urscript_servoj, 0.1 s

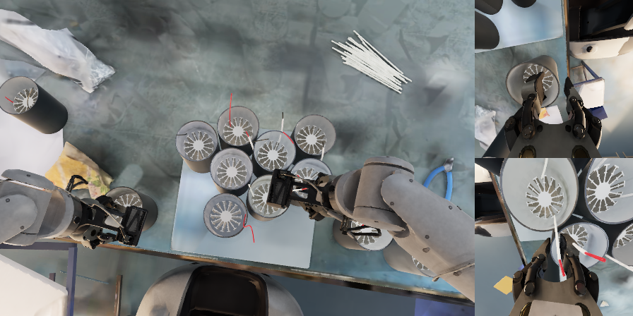R joints -27 -38 15 -111 -28 -28 66, 344 -121 137, 2 34 -94, 100 -8 -1, 16. L joints 42 -5 -16 -128 53 -43 -32, 221 257 137, -3 -34 -94, -100 10 0, 36. Camera 239 7 928, 21 3 -98, 16 -99 0
servoj([-0.4658, -0.6569, 0.2531, -1.9322, -0.4818, -0.4803, 1.1535]) # right
rq_move(220) # right
servoj([0.7376, -0.0797, -0.2816, -2.2260, 0.9247, -0.7511, -0.5671]) # left
rq_move(179) # left

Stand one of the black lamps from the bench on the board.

servoj([-0.4643, -0.6612, 0.2513, -1.9273, -0.4826, -0.4798, 1.1593]) # right
rq_move(191) # right
servoj([0.7522, -0.0963, -0.2692, -2.2075, 0.9557, -0.7391, -0.5493]) # left
rq_move(255) # left
